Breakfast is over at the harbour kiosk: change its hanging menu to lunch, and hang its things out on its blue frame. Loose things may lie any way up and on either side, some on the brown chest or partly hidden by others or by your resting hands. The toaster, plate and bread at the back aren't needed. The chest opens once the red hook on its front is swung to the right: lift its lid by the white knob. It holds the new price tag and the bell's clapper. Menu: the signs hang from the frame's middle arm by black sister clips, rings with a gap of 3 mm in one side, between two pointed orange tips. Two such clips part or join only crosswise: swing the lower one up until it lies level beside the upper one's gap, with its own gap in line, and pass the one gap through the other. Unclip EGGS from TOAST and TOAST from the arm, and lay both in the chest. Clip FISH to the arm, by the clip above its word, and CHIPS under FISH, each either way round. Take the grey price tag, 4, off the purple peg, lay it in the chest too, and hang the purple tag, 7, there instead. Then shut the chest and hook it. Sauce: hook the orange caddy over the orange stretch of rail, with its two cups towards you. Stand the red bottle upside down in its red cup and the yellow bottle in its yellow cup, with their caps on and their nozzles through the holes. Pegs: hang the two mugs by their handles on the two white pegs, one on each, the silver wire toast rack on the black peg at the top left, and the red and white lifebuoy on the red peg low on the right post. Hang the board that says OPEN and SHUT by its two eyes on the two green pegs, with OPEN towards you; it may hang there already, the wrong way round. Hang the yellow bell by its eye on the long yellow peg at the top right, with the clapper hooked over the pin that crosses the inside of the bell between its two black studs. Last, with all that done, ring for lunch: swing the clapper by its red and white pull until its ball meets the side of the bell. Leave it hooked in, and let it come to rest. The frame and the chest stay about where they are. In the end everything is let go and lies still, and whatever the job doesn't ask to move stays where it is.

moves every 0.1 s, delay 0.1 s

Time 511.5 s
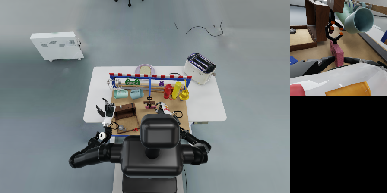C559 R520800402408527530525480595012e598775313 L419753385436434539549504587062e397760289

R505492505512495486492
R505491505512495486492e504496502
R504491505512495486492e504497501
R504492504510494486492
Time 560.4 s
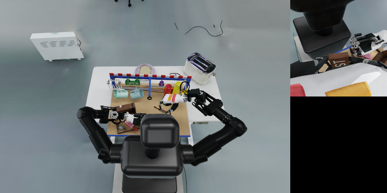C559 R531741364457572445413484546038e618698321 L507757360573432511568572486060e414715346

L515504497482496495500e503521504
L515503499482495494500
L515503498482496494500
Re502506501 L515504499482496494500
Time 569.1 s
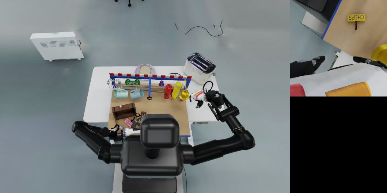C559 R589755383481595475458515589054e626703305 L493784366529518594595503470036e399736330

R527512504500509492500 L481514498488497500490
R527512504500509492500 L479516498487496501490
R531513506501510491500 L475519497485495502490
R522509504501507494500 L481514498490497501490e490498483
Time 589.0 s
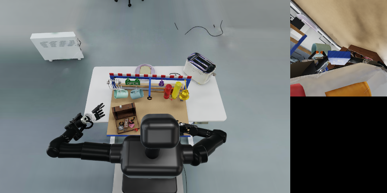C559 R515802364456535583449566445037e616749324 L419773391549484586494597522048e387709296

R503489504517492494490
R502488504516491495490
R502488504516491495490
R503489504516491494490
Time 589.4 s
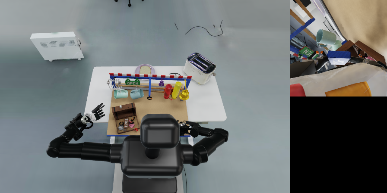C559 R516798366449520584459580456037e617746324 L419773391549484586494597522048e387709296

R502489504515491494490
R502488505515491494490
R502488505516491494490
R502489505516490494490
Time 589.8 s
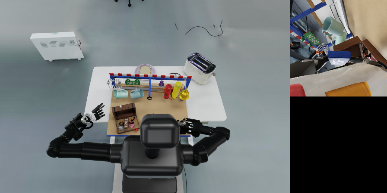C559 R517793369440506579472592472037e618742326 L419773391549484586494597522048e387709296

R502489505515490494490
R503488507515491494490
R503488508515491493490
R503489508515490493490
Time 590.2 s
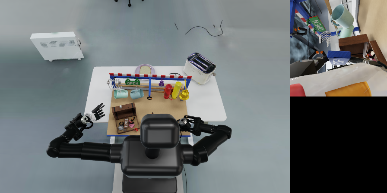C559 R518788371429494570483598490037e619737327 L419773391549484586494597522048e387709296

R503489508515490492490
R503488508515491492490
R502488507515490492490
R502488507514490492490
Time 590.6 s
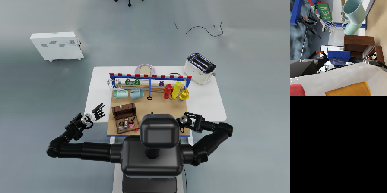C559 R519783374417488554495599513037e618731329 L419773391549484586494597522048e387709296

R502488508514490492490
R502488508514490491490
R502488509514490491490
R502487509514490491490
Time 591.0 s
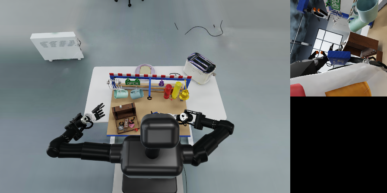C559 R519778377408490539503594533037e618725331 L419773391549484586494597522048e387709296

R502487509514490490490
R502487509514490490490
R502487509513490490490
R502488509513490490490
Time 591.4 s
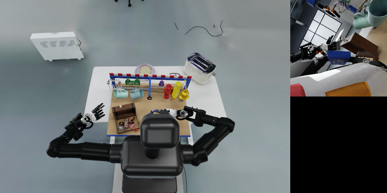C559 R520773381403497523510585552037e616719332 L419773391549484586494597522048e387709296

R502487510513490490490
R501488509513490490490
R501488510513491489490
R501488510513491489490e490477505
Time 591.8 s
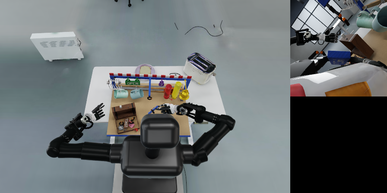C559 R520769384401508511513573567037e614714334 L419773391549484586494597522049e387709296

R500487510513490489490e489475504
R501487512513490488490
R501488512513490488490
R501489512513491489490
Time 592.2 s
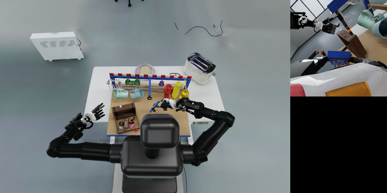C559 R521764388403523500513557581037e610705335 L419773391549484586494597522049e387709296

R501489512513491489490e486478502
R501490514513491489490e484476502
R501488516514490489490
R500489516514491489490
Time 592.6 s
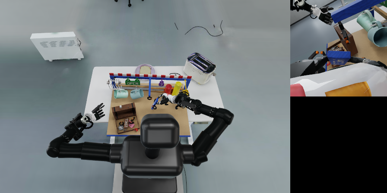C559 R521759394409541492508536593037e604698336 L419773391549484586494597522049e387709296

R500490517514491490490
R500491518514491490490
R501492519513492491490e486486501
R500495512508495495490e488486499
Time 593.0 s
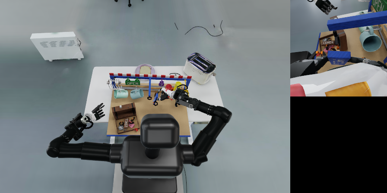C559 R521755401417555491499516599037e600694337 L419773391549484586494597522049e387709296

R501496510507497496490
R501497510508496496490
R500496510507496497490
R500497509505497498490
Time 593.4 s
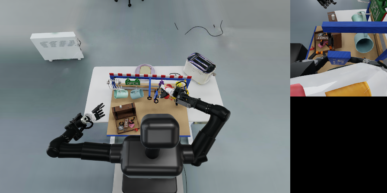C559 R521754405420560493495506600037e598691337 L419773391549484586494597522049e387709296

R500499505503498499490
R500500504503499499490
R500500506504498498490
R500500507504498498490
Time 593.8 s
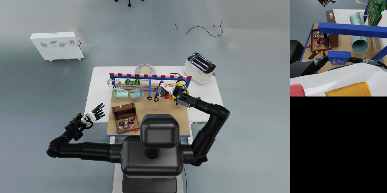C559 R521753407421561494493501600037e597691338 L419773391549484586494597522049e387709296

R501500506504498498490
R501501503
hold
hold
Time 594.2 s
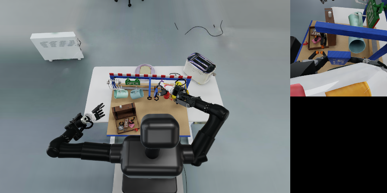C559 R521752409423563495491497600037e596691338 L419773391549484586494597522049e387709296

hold
hold
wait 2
R497501500
R494502501
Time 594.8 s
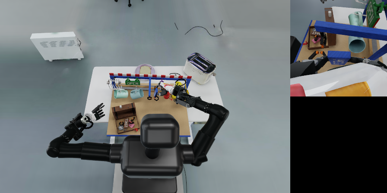C559 R521753409423563495491497599037e596691338 L419773391549484586494597522049e387709296

R496501500
R496501500
R494501500499500501490
R495501500
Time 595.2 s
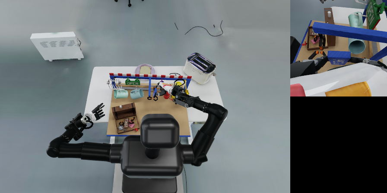C559 R519753409423563495490497599037e595691339 L419773391549484586494597522049e387709296

hold
hold
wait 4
R498500500
R496501500
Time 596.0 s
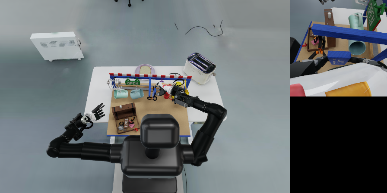C559 R518754410422563494490497599037e594692340 L419773391549484586494597522049e387709296

R495501500
R495500501
R495500501
R495500501
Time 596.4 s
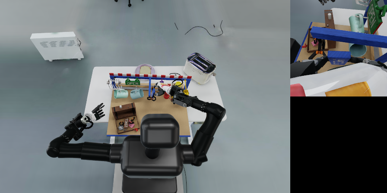C559 R516754409422563494490497599037e593692341 L419773391549484586494597522049e387709296

R498500501
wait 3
R499500501
R497501501
R495501500
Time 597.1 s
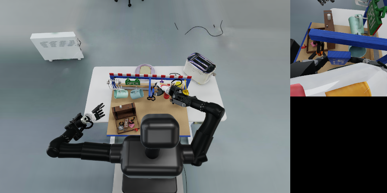C559 R515754410422563494490497599037e592692341 L419773391549484586494597522049e387709296

R495500500
R497500501
hold
hold
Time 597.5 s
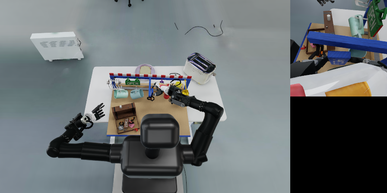C559 R513754410422563494490497599037e591692342 L419773391549484586494597522049e387709296

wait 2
R501501500497503503490
R502502500494507506490
R505505501491510507490
R505507500489511508490
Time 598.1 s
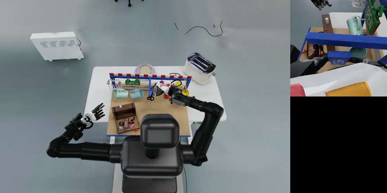C559 R514755410418557496499506600037e592693342 L419773391549484586494597522049e387709296

R505507501489512509490
R505507500489512509490
R505507499489511509490
R505507499489511509490e501500500
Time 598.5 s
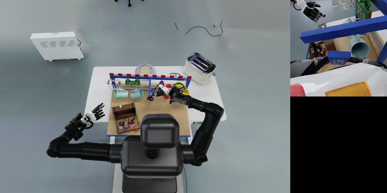C559 R515758410411545502514523596037e593696343 L419773391549484586494597522049e387709296

R505508499489512509490e500499499
R505507499490511508490
R504508497489511509490
R504509496489511509490
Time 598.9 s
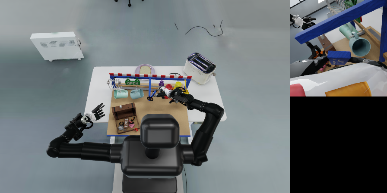C559 R517761409407535510525539589037e594697343 L419773391549484586494597522049e387709296

R503509495489511509490
R502509495489511509490e502502500
R502509494489511509490e502501500
R501508495490511509490
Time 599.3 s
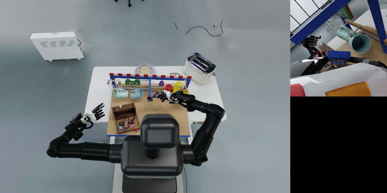C559 R519765408406524523533559574037e596700343 L419773391549484586494597522049e387709296

R500507494490511510490
R500508493490511510490
R499508493490511510490
R499508493490511511490
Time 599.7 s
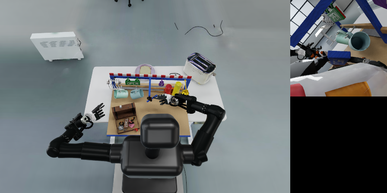C559 R519768406408515536535574558037e598703343 L419773391549484586494597522049e387709296

R498507493490511511490e504506499
R498507493489510511490e503504500
R497507493490510510490
R497506493490511510490
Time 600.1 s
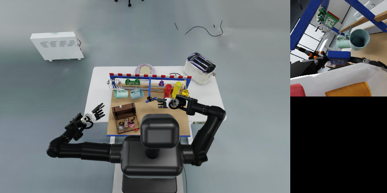C559 R518770404412508548530586542037e600706343 L419773391549484586494597522049e387709296

R496506492490510511490
R496505493491510511490
R495507493490510511490e502505500
R495507493490509511490e500502501
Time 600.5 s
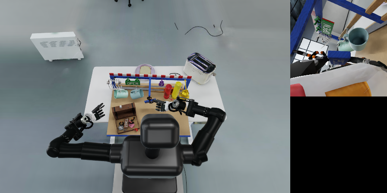C559 R517773401420502561521595524037e602711343 L419773391549484586494597522049e387709296

R497504495495505506490
R497503496496504505490
R496504495494505507490
R495504495493506508490
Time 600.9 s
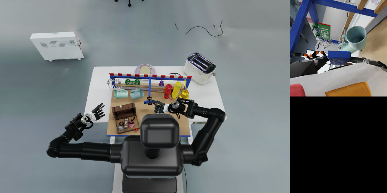C559 R515775399426501568512598513037e603713343 L419773391549484586494597522049e387709296

R495504495494505507490e498500501
R495503496495504507490e497498502
R497501497497502503490
hold
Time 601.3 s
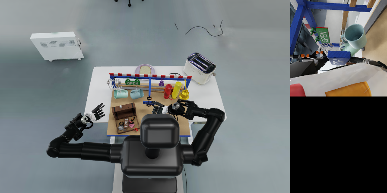C559 R514776398432500573503600503037e602714344 L419773391549484586494597522049e387709296

hold
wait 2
R500499500501500500529
R500499500501500500529
R500500500500500501518
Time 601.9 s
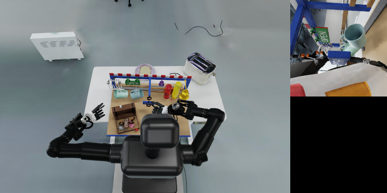C559 R514776397432500573503600503051e602714344 L419773391549484586494597522049e387709296

R500500500500500500506
hold
hold
hold
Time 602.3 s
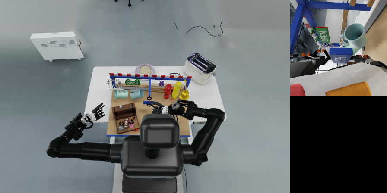C559 R514776397432500573503600503054e603714344 L419773391549484586494597522049e387709296

hold
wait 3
R509500491 L502499499502505502489
R518500481 L504498498505509505489
R523500477503498499500 L505498496506511507500
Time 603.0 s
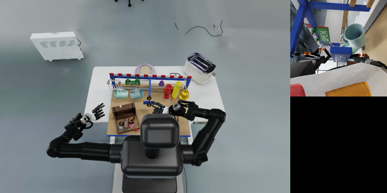C559 R517776394432500573503600504054e606713341 L420772390555483582492596526044e387709296

R524501478507495497500 L507498495506513508500
R526501481510492496500 L506498496507514509500
R527500483512490495500 L506498496508514509500
R528501486512490495500 L507498496507514509500
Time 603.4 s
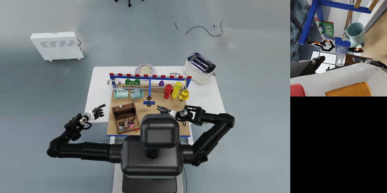C559 R528776386423493564508598520054e614711332 L423771388573483566486591538044e387709296

R527501487512489496500 L507499496507514509500
R527501490512488495500 L507497497508514509500
R527501492511488495500 L508497497508514509500
R527500496511489494500 L508497498508514509500
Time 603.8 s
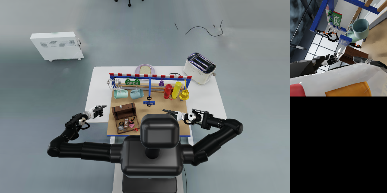C559 R538775382412488546509591540054e621709323 L426771386587489548482584551044e387710297

R527500497512489493500 L508497498508514509500
R526499498512488493500 L508497498508514509500
R525499499510488492500 L508498498507514509500
R525499501510489491500 L508498499507514509500
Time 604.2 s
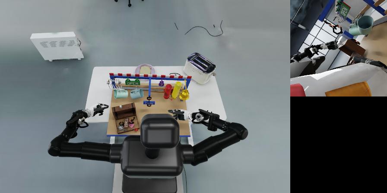C559 R548775380404492527509582556054e624708317 L430771385596499527483576563044e387711298

R524498502510489491500e505502489 L508497499508514509500
R523498502509489490500e504502490 L508497499508514509500
R523499502509489489500 L508497499508514509500
R522498502509489488500 L508497499508514509500
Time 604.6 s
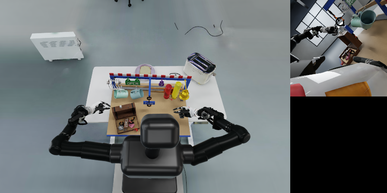C559 R557775381401504510509572569054e625707314 L433770384599511507487566574044e387713300

R522496503508489488500 L508498499508514509500
R521496503507489487500 L509498500508514509500
R521497503508490487500 L509498500508514509500
R520496503507490487500 L509498501508514509500
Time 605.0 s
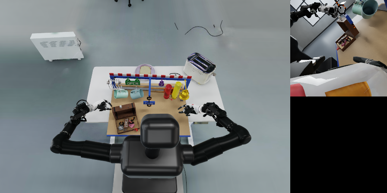C559 R566774381403522495510561579054e625706312 L436770384596526488495556583044e387714303

R520496503507490486500 L508498501508514509500
R519496504507491485500 L508498501508514509500
R519496503506491485500 L508498502507514509500
R519496503506491485500 L508498503507514509500
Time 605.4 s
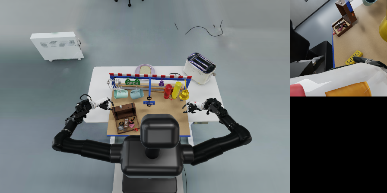C559 R574773382412544484510551585054e625704312 L439770384586542472506547588044e387716306

R520496503506491485500 L508498503508514509500
R520496502505491485500 L508498504508514510500
R520496503505492484500 L508498505507514510500
R520496503505492484500 L508498506507515509500e504510514
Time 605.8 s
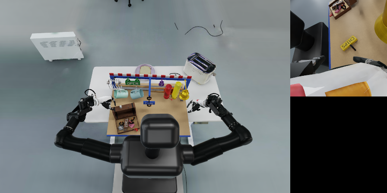C559 R583772383427564478509542590054e625703311 L442770385571558461518539590044e388719311

R519496501505492485500 L507498506508515509500e504510514
R521497501506492485500 L507499507507514508500
R523497500506492484500 L507500508507514509500
R522497500506492486500 L506500510507514510500
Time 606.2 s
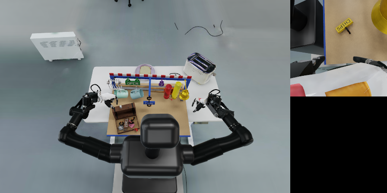C559 R591772384444579476507533594054e625702309 L444771388555570455531533589044e390721317

R522498500506492488500 L506500510506514510500
R519499499505493492500 L505500511506513509500
R517500499504494494500 L504500511505512508500
R510501499502497497500 L503503509504509506500
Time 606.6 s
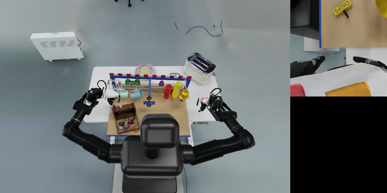C559 R600771384460589479501524597054e626702306 L445771392534581453543531585043e393722324

R502502498 L503505507503507505500
L502509502502504503500
L503510499
L501511497
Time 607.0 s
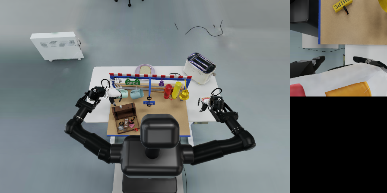C559 R601771384462590479500522597054e626703305 L446773394525585454549530582043e396722327

L501507498e500496500
L501506498e500495500
L499506498
L500507498
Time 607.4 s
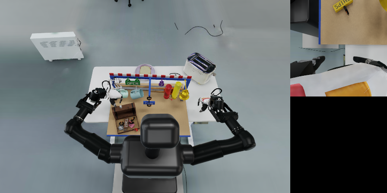C559 R601771384462590479500523597054e626703305 L447777394525585454549530582043e395722327

L500508497
L501506498
L500504498
hold
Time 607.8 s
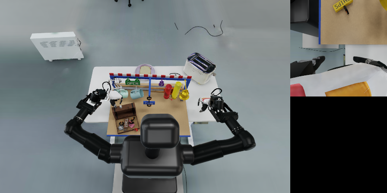C559 R601771384462590479500523597054e626703305 L447779393525585454549530582043e395722327

hold
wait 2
L502498492499501500500
L504496485498501500500
L505495476495502499500
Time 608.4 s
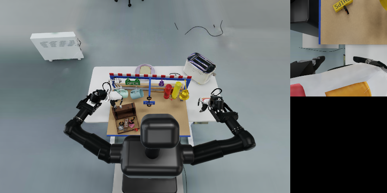C559 R601771384462590479500523597054e626703305 L448778390525584452549532581043e394722325

L506494470494503499500
L507497467495505500500
L507499467497506500500
L507503466496506499500
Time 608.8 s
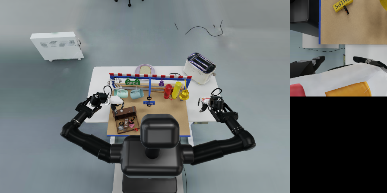C559 R601771384462590479500523597054e626703305 L450777379523581446554536576043e392720321

L507506467494505498500
L507511468494504496500
L506514469495504495500
L505518469496504496500
